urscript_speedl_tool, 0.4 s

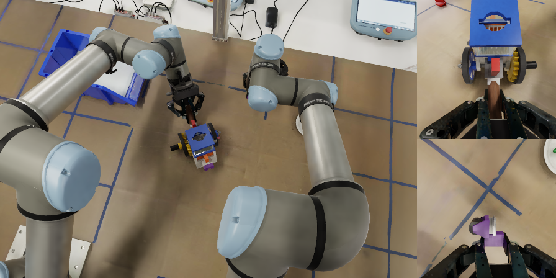R 159 908 446, 0 100 0, 42 0 -91, 34. L -62 909 369, 20 80 -57, -94 0 -34, 23. Camera 972, 0 95 31, 100 0 0

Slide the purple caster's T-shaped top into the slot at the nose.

speedl(in_tool([0.000, 0.000, 0.000, 0.00, 0.00, 0.00]), a=5) # right
rq_move(230) # right
speedl(in_tool([0.001, -0.011, -0.001, -0.07, 0.00, 0.10]), a=5) # left
rq_move(254) # left
